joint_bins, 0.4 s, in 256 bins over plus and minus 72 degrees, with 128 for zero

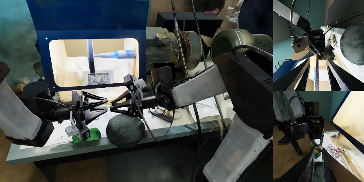R joints 14 96 39 19 -72 -36, 280 -17 144, 1 98 -19, 100 -1 -2, 22. L joints -14 106 26 78 70 92, 280 18 151, 11 -99 -1, -1 1 -100, 42. Camera -84 3 549, 72 -18 -67, -16 -98 9

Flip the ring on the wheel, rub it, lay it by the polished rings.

128 128 128 128 128 128 49 128 127 128 128 128 128 110
